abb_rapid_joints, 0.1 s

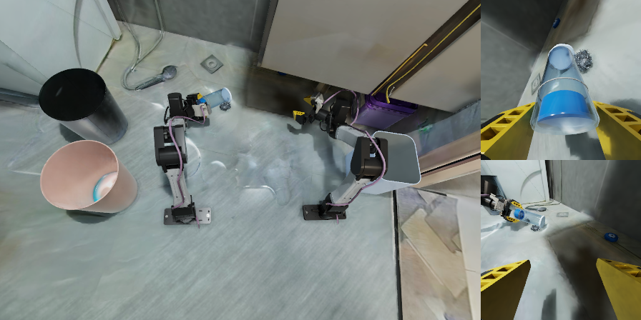R joints -4 108 60 23 -51 -20, 480 -214 148, 62 74 -27, 77 -64 0, 94. L joints 6 121 69 16 41 75, 524 252 76, 67 -60 -43, -67 -26 -69, 71. Camera -119 185 1045, 34 -10 -93, -4 -99 10
T_ROB_R: MoveAbsJ [-3.5,108.4,60.1,23.1,-50.9,-20.5], vmax, fine, tool0;
T_ROB_R: g_MoveTo 94.1;
T_ROB_L: MoveAbsJ [5.9,120.9,69.2,16.3,41.4,75.2], vmax, fine, tool0;
T_ROB_L: g_MoveTo 70.6;

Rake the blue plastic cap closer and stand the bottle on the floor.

T_ROB_L: MoveAbsJ [4.4,113.8,60.0,16.7,41.4,68.5], vmax, fine, tool0;
T_ROB_L: g_MoveTo 49.9;
